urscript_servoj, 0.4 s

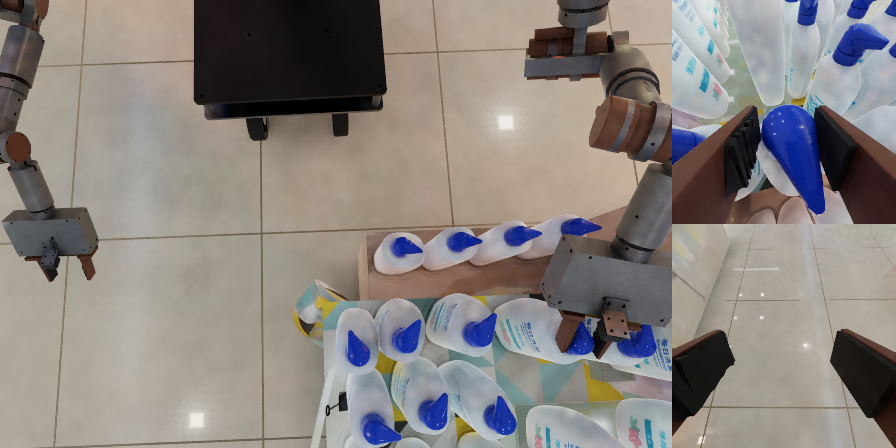R joints -101 78 114 -98 25 47 -11, 659 -473 -94, 72 -1 -69, -1 -100 0, 72. L joints -123 -73 101 -102 -15 81 -14, 829 406 237, 74 -18 -64, -23 -97 0, 37. Torso joints 271. Base. Camera 770 81 861, -19 1 -98, 6 100 0
servoj([-1.7659, 1.3545, 1.9810, -1.7106, 0.4417, 0.8176, -0.1852]) # right
rq_move(0) # right
servoj([-2.1509, -1.2710, 1.7561, -1.7744, -0.2616, 1.4143, -0.2436]) # left
rq_move(123) # left
set_torso([0.271])
set_base([0.000, 0.000, 0.0000])

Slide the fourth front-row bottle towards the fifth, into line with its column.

servoj([-2.1467, -1.2651, 1.7486, -1.7667, -0.2686, 1.4016, -0.2348]) # left
rq_move(162) # left
set_base([0.000, 0.000, 0.0005])
